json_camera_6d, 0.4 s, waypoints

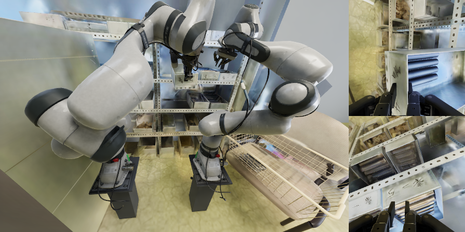R 331 -390 853, -9 37 92, -94 -35 5, 21. L 66 -219 641, -5 38 93, -10 -92 37, 22. Camera 516, 5 -87 -50
{"right": {"position": [0.331, -0.390, 0.853], "rotation": [-0.342, 0.859, -0.381, -0.935, -0.351, 0.047], "gripper": 0.021}, "left": {"position": [0.066, -0.219, 0.641], "rotation": [-0.994, 0.069, -0.086, -0.096, -0.924, 0.369], "gripper": 0.022}}

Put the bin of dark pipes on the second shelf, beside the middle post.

{"right": {"position": [0.331, -0.390, 0.853], "rotation": [-0.341, 0.859, -0.381, -0.935, -0.351, 0.047], "gripper": 0.020}, "left": {"position": [0.061, -0.322, 0.786], "rotation": [-0.995, 0.005, -0.099, -0.048, -0.903, 0.427], "gripper": 0.000}}
